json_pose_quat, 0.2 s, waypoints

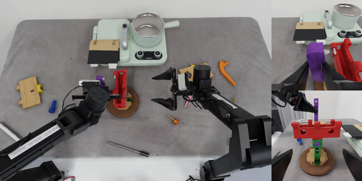R 321 -93 163, 5 99 -15, 100 -6 -1, 90. L 323 117 200, 86 -5 -50, -3 -100 5, 20. Camera -12 -12 873, 42 -1 -91, -1 -100 0
{"right": {"position": [0.321, -0.093, 0.163], "rotation": [0.450, -0.555, -0.519, -0.470], "gripper": 0.090}, "left": {"position": [0.323, 0.117, 0.200], "rotation": [0.028, 0.866, -0.003, 0.499], "gripper": 0.020}}

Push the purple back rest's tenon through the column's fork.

{"right": {"gripper": 0.091}, "left": {"position": [0.322, 0.110, 0.200], "rotation": [0.027, 0.866, -0.002, 0.499], "gripper": 0.015}}
